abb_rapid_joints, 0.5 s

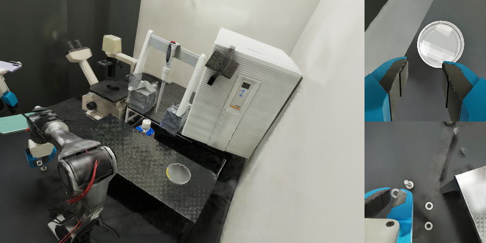R joints 72 71 -51 -5 41 143, 127 37 83, 18 41 -90, 91 -42 0, 16. L joints 22 67 -64 3 69 132, 250 382 97, 27 13 -95, 39 -92 -1, 44. Camera -242 -525 782, 82 19 -54, 38 -88 27
T_ROB_R: MoveAbsJ [72.2,71.2,-50.6,-4.7,41.4,142.9], vmax, fine, tool0;
T_ROB_R: g_MoveTo 16.4;
T_ROB_L: MoveAbsJ [22.5,67.1,-63.6,3.3,69.1,132.4], vmax, fine, tool0;
T_ROB_L: g_MoveTo 44.3;

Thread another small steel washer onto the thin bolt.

T_ROB_R: MoveAbsJ [69.8,66.0,-44.4,-3.8,34.9,139.6], vmax, fine, tool0;
T_ROB_R: g_MoveTo 2.0;
T_ROB_L: g_MoveTo 43.9;
